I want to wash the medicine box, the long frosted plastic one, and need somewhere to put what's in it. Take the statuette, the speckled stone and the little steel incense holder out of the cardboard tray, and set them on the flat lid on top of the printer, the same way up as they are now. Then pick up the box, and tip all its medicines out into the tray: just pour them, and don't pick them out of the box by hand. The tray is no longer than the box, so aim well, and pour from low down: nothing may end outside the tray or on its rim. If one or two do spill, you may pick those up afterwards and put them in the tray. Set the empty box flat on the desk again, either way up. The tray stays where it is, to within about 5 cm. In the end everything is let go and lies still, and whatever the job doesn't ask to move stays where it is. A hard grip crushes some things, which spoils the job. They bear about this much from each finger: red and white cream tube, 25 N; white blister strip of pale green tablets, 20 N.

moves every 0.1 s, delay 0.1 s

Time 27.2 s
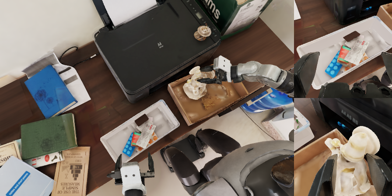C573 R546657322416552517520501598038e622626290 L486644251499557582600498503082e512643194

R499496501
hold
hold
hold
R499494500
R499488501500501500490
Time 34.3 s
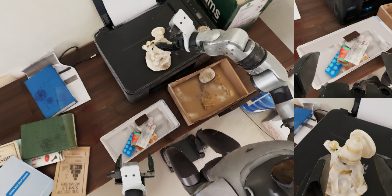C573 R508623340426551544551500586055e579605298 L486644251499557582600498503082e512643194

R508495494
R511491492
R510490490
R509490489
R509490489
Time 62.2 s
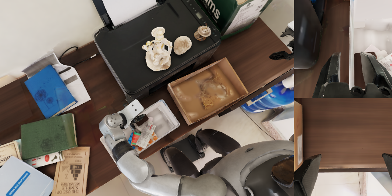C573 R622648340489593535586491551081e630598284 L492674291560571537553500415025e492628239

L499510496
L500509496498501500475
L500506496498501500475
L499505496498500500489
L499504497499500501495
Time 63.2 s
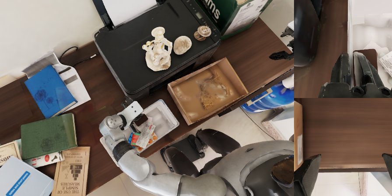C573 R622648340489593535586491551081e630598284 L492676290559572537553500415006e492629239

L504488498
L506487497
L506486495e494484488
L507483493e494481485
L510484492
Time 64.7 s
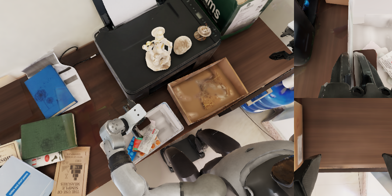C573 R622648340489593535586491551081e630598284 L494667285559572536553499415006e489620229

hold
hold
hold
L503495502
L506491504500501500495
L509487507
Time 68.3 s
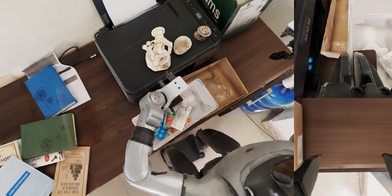C573 R622648340489593535586491551081e630598284 L527655305557572539551506414006e491617243

L516496511
L516496511503501501495
L514496511
L513495512503501502495
L514494512503501502495
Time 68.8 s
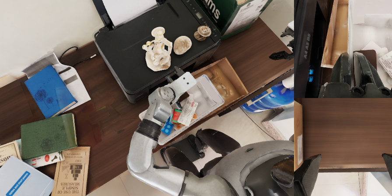C573 R622648340489593535586491551081e630598284 L533654309556572540550508414006e493617248

L514495513504500502495
L514495513504500502495
L515494513504501502495
L514494514504500502495
L514495513504500502495
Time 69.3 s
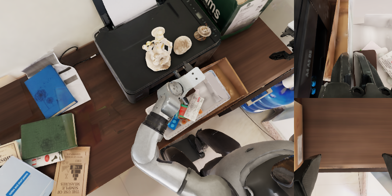C573 R622648340489593535586491551081e630598284 L539653313555572542550512414006e496617253

L513495512504500502495
L513493513505501503495
L513493513505501503495
L514493514505501503495
L513493515505500503495
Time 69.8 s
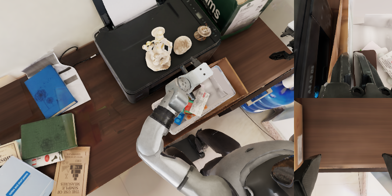C573 R622648340489593535586491551081e630598284 L544652317554572544550515415006e500617258

L513493515506500503495
L513493515506500504495
L512493515506500504495
L512492515506501504495
L511492515506501504495
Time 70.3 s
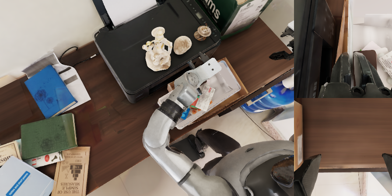C573 R622648340489593535586491551081e630598284 L550651322552571547550520416006e504617262

L512492515507500504495
L513492515507500504495
L513492515507500504495
L513492516507500504495
L513492516507500504495
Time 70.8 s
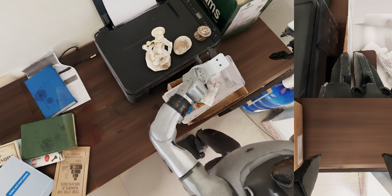C573 R622648340489593535586491551081e630598284 L555649327550570551549526417006e509616266

L513491516507501504495
L509492512506501503495
L509491512506501504495
L511491513507501504495
L513490515508501505495
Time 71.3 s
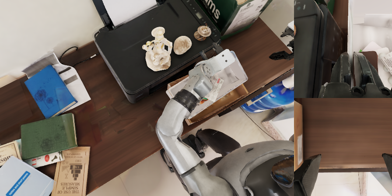C573 R622648340489593535586491551081e630598284 L559648331548569554548531418006e514616269

L513490516508500505495
L513490516508500505495
L513490515508501505495
L509491512508501504495
L506489510510501506495
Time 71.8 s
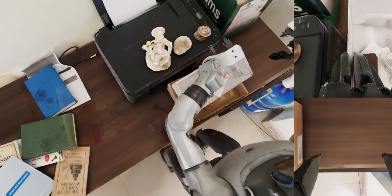C573 R622648340489593535586491551081e630598284 L564646336545568558547537420006e520615271

L506487509513501508495
L506484506517501510495
L507482502519502512495
L506480500522502513495
L504480500523501514495
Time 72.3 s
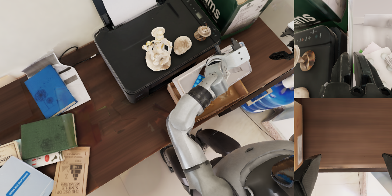C573 R622648340489593535586491551081e630598284 L565643337538560570541557429006e520614271

L504480500524501514495
L504483500524501515495
L504484500525501515495
L504485500525501514495
L505487499525501514495
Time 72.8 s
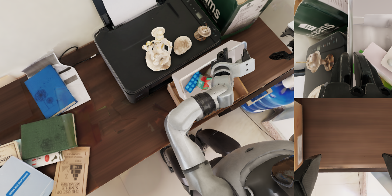C573 R622648340489593535586491551081e630598284 L565639336528543586527582450006e519616271

L506488499525501514495
L507489499526502514495
L507490499526502513495
L507493498526502514495
L508494497526502514495
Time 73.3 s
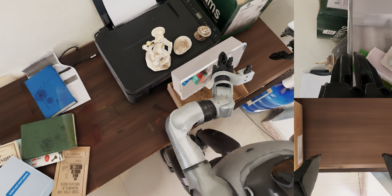C573 R622648340489593535586491551081e630598284 L566639335522520596510597478006e521620271

L508493495524502512495
L509492494521501511495
L511490490520501510495
L512489487520501510495
L513490486519502510495
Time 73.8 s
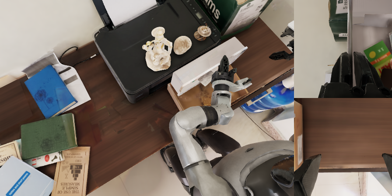C573 R622648340489593535586491551081e630598284 L569640332521499598495600502006e524626270

L513490485519502510495
L513491485519502510495
L512491486518502509495
L512492486518502509495
L512492486517502508495
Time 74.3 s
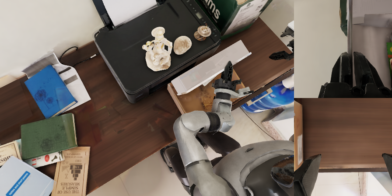C573 R622648340489593535586491551081e630598284 L571640327523483596483596521006e528630269

L512492486517502508495
L511491489514502507495
L511491489514502506495
L512492489513503506495
L512492490511504504495
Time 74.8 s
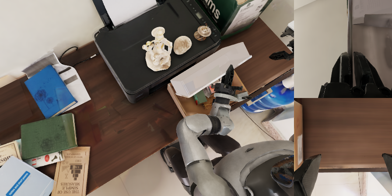C573 R622648340489593535586491551081e630598284 L573640324524472593474590534006e530633268

L512486491510504503495
L512480490509504503495
L512476490510504503495
L513475489509504503495
L510480491508503503495
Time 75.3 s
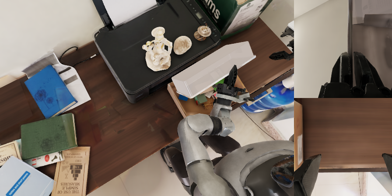C573 R622648340489593535586491551081e630598284 L574636322525466591470586541006e531633269

L510485492507503502495
L509489493506503501495
L508491494505503501495
L509491494505504500495
L510491494505504500495
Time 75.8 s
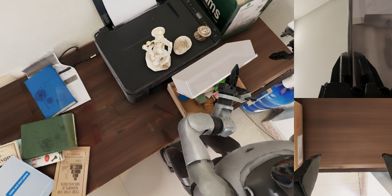C573 R622648340489593535586491551081e630598284 L574634322525465590469585542006e531631269

L510491494505504500495
L507493495504503501495
L504495497503502501495
L503498498
hold
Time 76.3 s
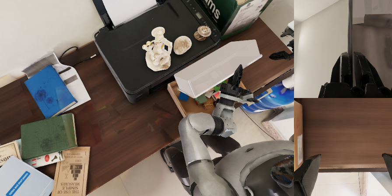C573 R622648340489593535586491551081e630598284 L576632320529462588469583546006e531631269

hold
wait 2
L495498503493500495495
L491495506486499491495
L492496505487499491495
L491498507486499491495
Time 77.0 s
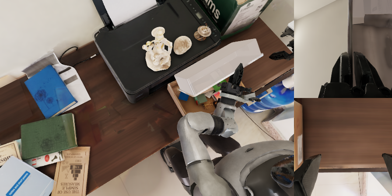C573 R622648340489593535586491551081e630598284 L575630321527467590475588540006e530629270

L488499509483499490495
L490499508486500492495
L491500504488501493495
L487501502488500493495
L483500502487500492495
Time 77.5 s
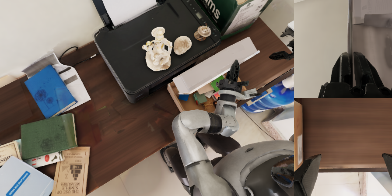C573 R622648340489593535586491551081e630598284 L570630324523483596485597521006e524625270

L489499501490500493495
L490499500490501493495
L487500500490500493495
L484500500489500493495
L487500499490501493495
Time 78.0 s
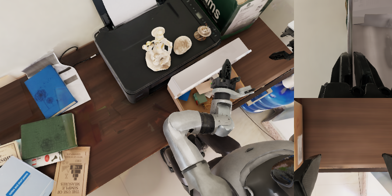C573 R622648340489593535586491551081e630598284 L563630324521496598494600506006e517623269

L488498497489501493495
L487496496488501492495
L487495495488501492495
L490495495490501493495
L491496494491501494495
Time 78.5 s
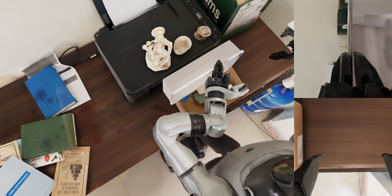C573 R622648340489593535586491551081e630598284 L557630323522510597503599489006e510619266

L489496494492501494495
L487496493492501494495
L488496492491501493495
L489497493491501493495
L488498493492501494495
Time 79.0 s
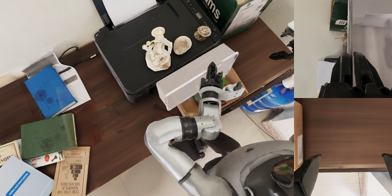C573 R622648340489593535586491551081e630598284 L551628320522519595511597478006e503617261

L488500492492501494495
L488500491492501494495
L489500491491501494495
L488499491491501494495
L492499493494501495495
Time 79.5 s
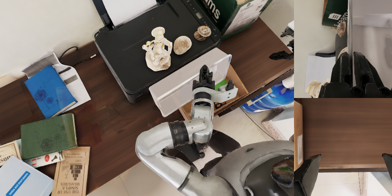C573 R622648340489593535586491551081e630598284 L544628317524529593518593467006e497615255

L492500493494501495495
L491501492493501494495
L486501491492501494495
L488501490492501494495
L489500490492501494495
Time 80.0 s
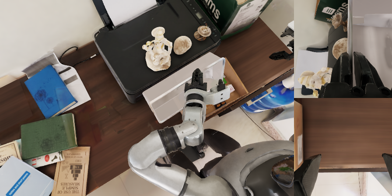C573 R622648340489593535586491551081e630598284 L539629315525535590523588459006e493613249

L494501493494502495495
L493501493494501495495
L491502492493501494495e494492483
L486502491491500494495e494490480
L487503491491501493495
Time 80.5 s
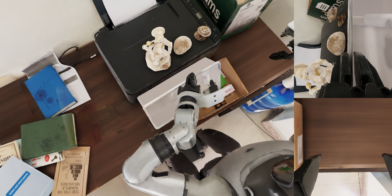C573 R622648340489593535586491551081e630598284 L533630311528543586528582450006e490611241

L489503490491501493495
L492501493494500495495
L492501494494500495495
L489503494493500494495
L484503494492500493495
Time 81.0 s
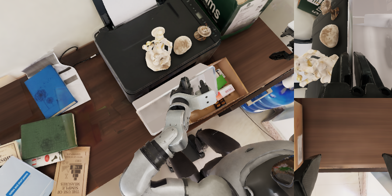C573 R622648340489593535586491551081e630598284 L529631308531550581533574441006e489608234

L486503493492501493495
L486502493492500493495
L489501495494500494495
L489501495494500494495
L488502493494500494495
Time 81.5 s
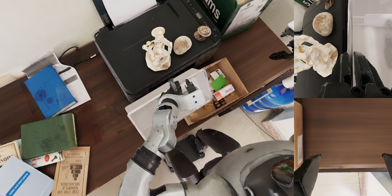C573 R622648340489593535586491551081e630598284 L523633306535556575536566434006e488607229

L486503492493500494495
L487502492493500493495
L487502493493500493495
L489501493494499494495
L489503493494499494495
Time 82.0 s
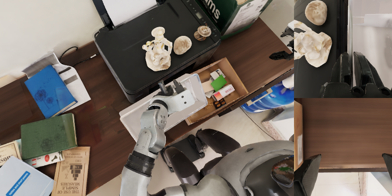C573 R622648340489593535586491551081e630598284 L517636303538561569540557428006e488607226

L489506492493500493495
L488507492493500493495
L488507492494499493495
L488506492494499494495
L488506492493499494495
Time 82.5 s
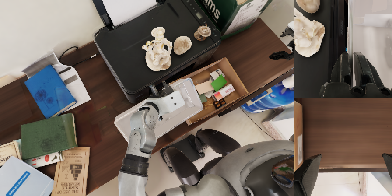C573 R622648340489593535586491551081e630598284 L512640300541566563543547423006e489608225

L491503494495500494495
L492505493495499494495
L492506492495500494495
L491507491495499493495
L490506492495499493495
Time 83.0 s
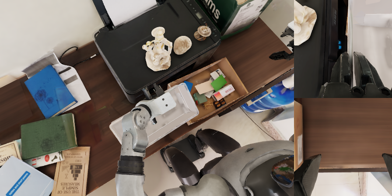C573 R622648340489593535586491551081e630598284 L507644297545569557545538419006e488608225

L490506492495499493495
L489506492495499494495
L492506493495500494495
L493506493495500493495
L492507492495499493495
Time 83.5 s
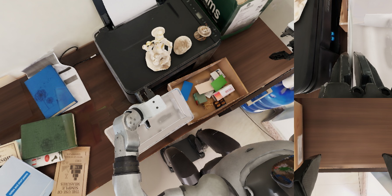C573 R622648340489593535586491551081e630598284 L503649294548571551547528416006e488610225

L491507491495499493495
L492506492495499493495
L492506492495499493495
L492507492495499493495
L492506493496499494495
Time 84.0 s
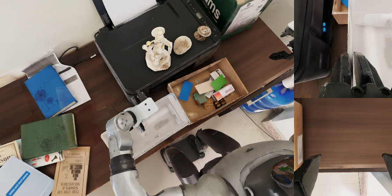C573 R622648340489593535586491551081e630598284 L499654290552573544549517414006e488612226

L494507494496499494495
L496509495497499494495
L497511495497499495495
L497511495497499495495
L496511495497499495495
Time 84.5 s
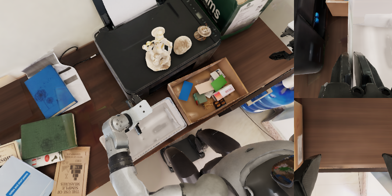C573 R622648340489593535586491551081e630598284 L497660288555573540549509414006e488615228

L496511495497499495495
L496511495497499496495
L497507496499499497495
L496507496499499497495
L496509496498499496495
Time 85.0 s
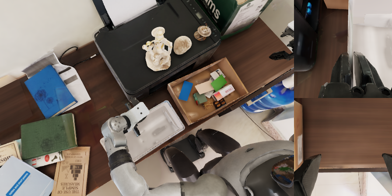C573 R622648340489593535586491551081e630598284 L496666286558573536550504413006e489619230

L496512496497499496495
L495512495497498497495
L496512496499498498495
L498513497
L498512499
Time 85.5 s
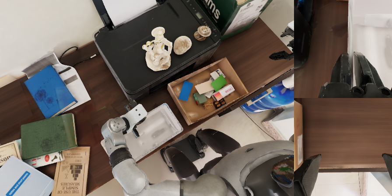C573 R622648340489593535586491551081e630598284 L495673285560573533550499413006e489623232

L497507499
L497503499
L498502499
L498503498
L499502498500499498519
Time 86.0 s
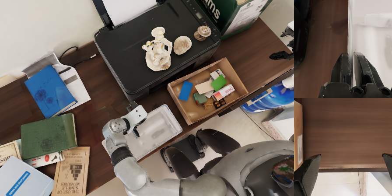C573 R622648340489593535586491551081e630598284 L495675286560573534549500413006e490625233

L499501498500499498519
L499500498500499498513
L498499498
L499499498
L499498499
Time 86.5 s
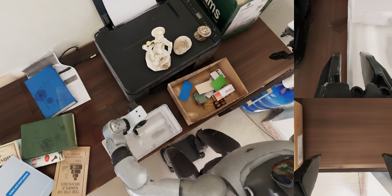C573 R622648340489593535586491551081e630598284 L495676285560573534550499413023e490625234

L499498500
L499493499500499500525
L499487499500499500525
L501483500500500500514
L502482502
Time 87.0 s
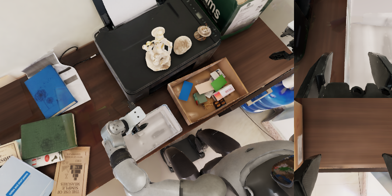C573 R622648340489593535586491551081e630598284 L494673284560572534551499414047e489623232

L501482501
L500481501
L501483502
L500484501
L499483499
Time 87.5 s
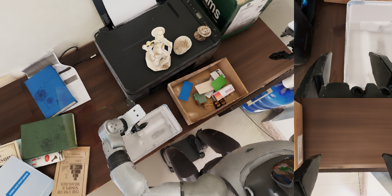C573 R622648340489593535586491551081e630598284 L494667284560573534551499414048e489619230

L497482497
L498481497
L498481497
L498481497
L498483498
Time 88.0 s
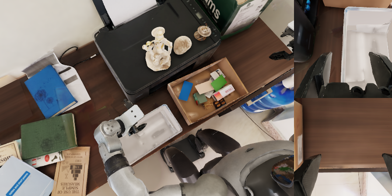C573 R622648340489593535586491551081e630598284 L493660282560573534551499414048e488616227

L499489500
L500494501
L500496502
L500496502
L500497502
L500496502
L500497502
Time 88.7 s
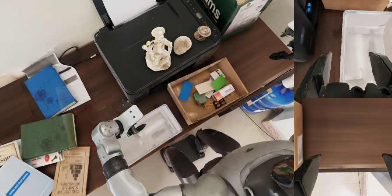C573 R622648340489593535586491551081e630598284 L492657281560572535551499414048e488614226

L500498501
hold
hold
hold
hold
